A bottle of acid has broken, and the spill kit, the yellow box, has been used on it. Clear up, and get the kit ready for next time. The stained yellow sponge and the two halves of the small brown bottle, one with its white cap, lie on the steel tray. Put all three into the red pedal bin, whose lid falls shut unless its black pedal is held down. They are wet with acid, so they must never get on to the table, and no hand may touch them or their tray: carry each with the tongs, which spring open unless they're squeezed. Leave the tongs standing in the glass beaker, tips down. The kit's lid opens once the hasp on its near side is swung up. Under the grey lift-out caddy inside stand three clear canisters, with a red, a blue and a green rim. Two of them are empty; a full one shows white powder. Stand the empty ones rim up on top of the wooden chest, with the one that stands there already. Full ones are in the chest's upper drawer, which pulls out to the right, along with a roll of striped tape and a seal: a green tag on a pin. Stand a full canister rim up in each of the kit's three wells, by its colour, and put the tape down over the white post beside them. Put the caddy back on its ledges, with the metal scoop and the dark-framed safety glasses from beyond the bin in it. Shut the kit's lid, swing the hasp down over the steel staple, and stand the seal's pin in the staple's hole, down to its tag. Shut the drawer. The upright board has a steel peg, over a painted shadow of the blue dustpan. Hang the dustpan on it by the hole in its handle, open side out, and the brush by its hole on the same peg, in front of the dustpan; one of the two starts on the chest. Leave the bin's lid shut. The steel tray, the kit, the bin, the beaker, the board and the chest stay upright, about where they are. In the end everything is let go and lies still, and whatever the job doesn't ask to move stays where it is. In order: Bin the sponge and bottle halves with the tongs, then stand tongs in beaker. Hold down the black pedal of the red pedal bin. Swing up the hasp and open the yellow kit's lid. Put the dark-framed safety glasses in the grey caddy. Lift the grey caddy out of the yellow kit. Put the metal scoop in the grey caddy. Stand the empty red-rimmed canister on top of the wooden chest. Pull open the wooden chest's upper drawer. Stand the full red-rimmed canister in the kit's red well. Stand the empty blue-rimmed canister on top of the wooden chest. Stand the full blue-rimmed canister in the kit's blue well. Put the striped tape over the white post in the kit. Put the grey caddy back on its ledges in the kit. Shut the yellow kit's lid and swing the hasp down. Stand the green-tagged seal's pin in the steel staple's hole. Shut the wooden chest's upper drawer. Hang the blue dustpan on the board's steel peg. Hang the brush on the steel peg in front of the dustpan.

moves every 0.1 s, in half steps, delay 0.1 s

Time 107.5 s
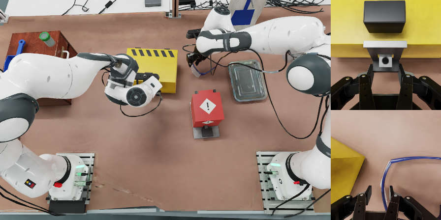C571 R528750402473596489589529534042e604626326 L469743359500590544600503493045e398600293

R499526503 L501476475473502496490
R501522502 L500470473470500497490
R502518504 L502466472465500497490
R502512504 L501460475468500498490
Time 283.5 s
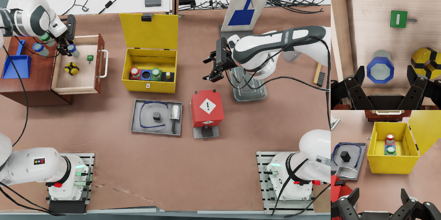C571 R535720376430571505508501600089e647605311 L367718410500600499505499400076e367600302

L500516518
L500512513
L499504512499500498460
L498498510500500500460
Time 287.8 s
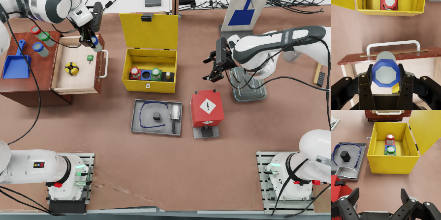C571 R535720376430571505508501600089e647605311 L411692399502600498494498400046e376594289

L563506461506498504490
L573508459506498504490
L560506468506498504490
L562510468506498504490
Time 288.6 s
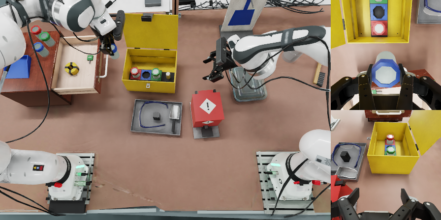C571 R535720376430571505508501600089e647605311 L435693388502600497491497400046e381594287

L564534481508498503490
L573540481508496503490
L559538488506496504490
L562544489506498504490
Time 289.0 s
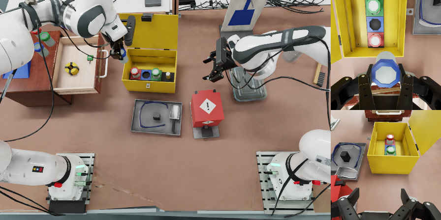C571 R535720376430571505508501600089e647605311 L445696383503600497490497401046e383594288

L563548493507498505490
L574552492509498504490
L557542498509498504490
L548556507508498503490
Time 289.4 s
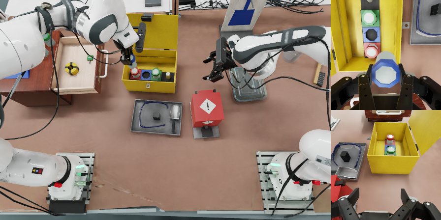C571 R535720376430571505508501600089e647605311 L454702379502600497490497401046e385596291

L539572516508496503490
L534578523508496503490
L527594527506496504490
L521600532506498504490
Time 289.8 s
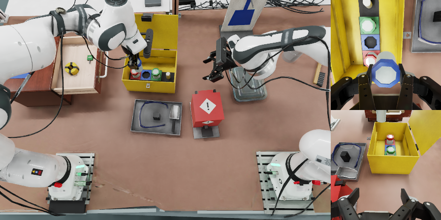C571 R535720376430571505508501600089e647605311 L458709379502600497490497401046e387598295

L515594535507498501490
L514594545507498501490
L513592552508498503490e531546556
L512568546508496503490e531536543
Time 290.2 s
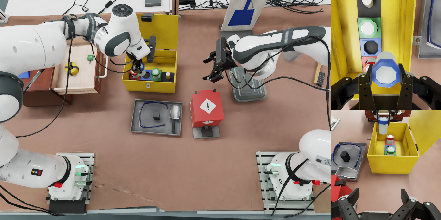C571 R535720376430571505508501600089e647605311 L459724382502600497490497401046e389603303

L515566548508498503490
L517562547508498503490
L514548542508500503490
L514550540508498503490
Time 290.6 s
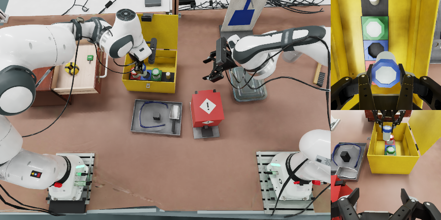C571 R535720376430571505508501600089e647605311 L460731386502600496491497401046e391607308

L512548537508498503490
L512540532508500503490
L511540526509500504490
L509538522509500504490
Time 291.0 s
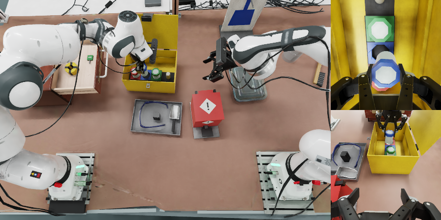C571 R535720376430571505508501600089e647605311 L460736389502600496491496401046e393611312

L510534520508498503490
L509532518508498503490
L509532518510498502490
L508528516511498504490
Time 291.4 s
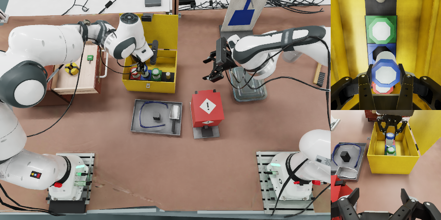C571 R535720376430571505508501600089e647605311 L460740390502600496490496401046e393613314

L508528516509498504490
L509528513508498503490
L509524513508498503490
L507520514508498503490
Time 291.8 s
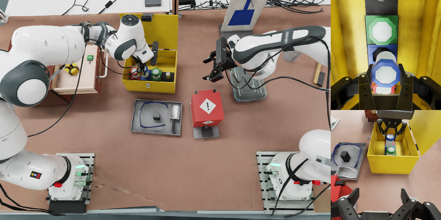C571 R535720376430571505508501600089e647605311 L460742390502600496491496401046e394614315

L507516514508498503490
L507512514511498504490
L507512514511498504490
L507512514508498503490
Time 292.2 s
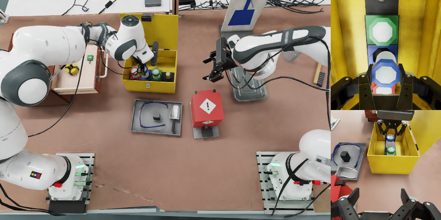C571 R535720376430571505508501600089e647605311 L460743391501600497491497400046e394614315

L506512508505500502490
L504508504
L503504505
L500500504
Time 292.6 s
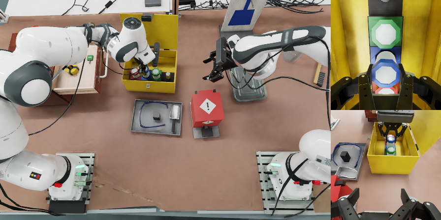C571 R535720376430571505508501600089e647605311 L461745391501600500491500400046e395615315

hold
hold
hold
hold
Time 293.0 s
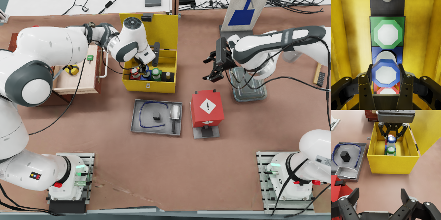C571 R535720376430571505508501600089e647605311 L461744392501600500491500400046e395615316

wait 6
L498504496
L498510496
L498514496
L500518496
L501520497
L502520499
L503518501
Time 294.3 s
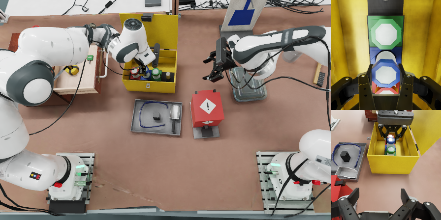C571 R535720376430571505508501600089e647605311 L461747391500600499491499400046e396616316

L503518501
L501518502
L501518502
L501514502
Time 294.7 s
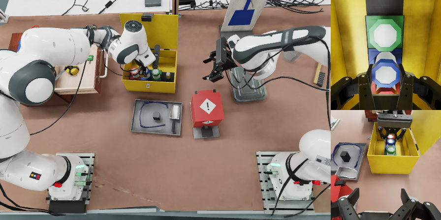C571 R535720376430571505508501600089e647605311 L461749391500600499490499400046e396617317

L503510501
L503506501
L503504501
L503504501
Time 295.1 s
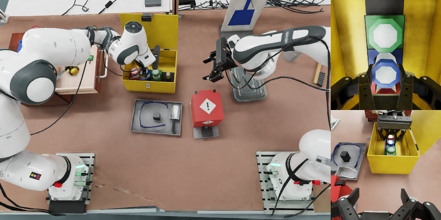C571 R535720376430571505508501600089e647605311 L461750391501600499490499400046e396618318

L503504501
hold
hold
hold
hold
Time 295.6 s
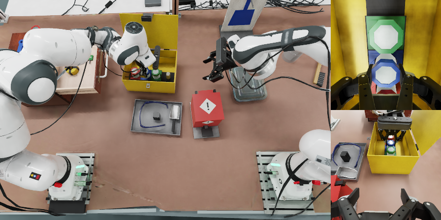C571 R535720376430571505508501600089e647605311 L461750391501600499491499400046e396618318

hold
L500500500502500499518
L500500500502500499518
L500500500502500499518
L497500499500500500511
